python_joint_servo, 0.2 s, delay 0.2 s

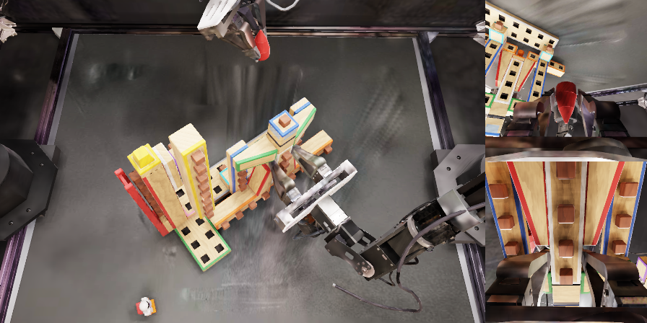R joints 29 25 38 -100 87 -27, 22 -55 162, 78 62 2, -62 79 1, 31. L joints 33 19 -12 -30 65 61, 197 -22 212, -25 -51 -83, 92 -39 -4, 30. Camera -254 2 729, 41 0 -91, 1 -100 0
right.servo_j([0.511, 0.428, 0.667, -1.737, 1.522, -0.471])
right.gripper.move(0.031)
left.servo_j([0.578, 0.330, -0.203, -0.529, 1.126, 1.056])
left.gripper.move(0.030)

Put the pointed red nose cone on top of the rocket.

right.gripper.move(0.000)
left.servo_j([0.386, 0.434, -0.642, -0.491, 1.474, 0.976])
left.gripper.move(0.000)
